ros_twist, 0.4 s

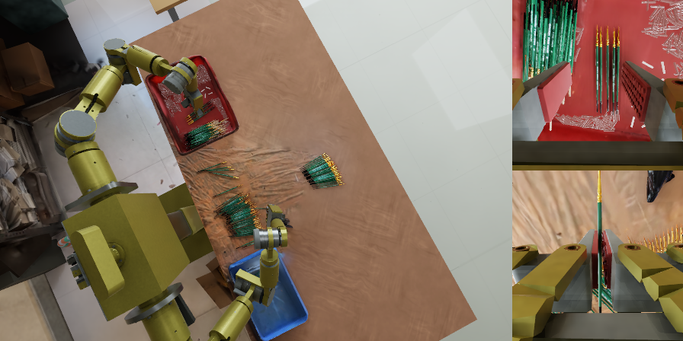R 439 -127 105, 1 20 -98, -56 -81 -17, 4. L 350 434 124, -20 -2 -98, -11 99 0, 48. Camera 426 -26 1287, 4 7 -100, 89 -46 0

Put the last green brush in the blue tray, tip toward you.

right_twist: {linear: {x: -0.032, y: -0.047, z: 0.006}, angular: {x: 0.09, y: 0.23, z: -0.39}}
right_gripper: {position: 0.000}
left_twist: {linear: {x: 0.000, y: 0.000, z: 0.000}, angular: {x: 0.00, y: 0.00, z: 0.00}}
left_gripper: {position: 0.051}
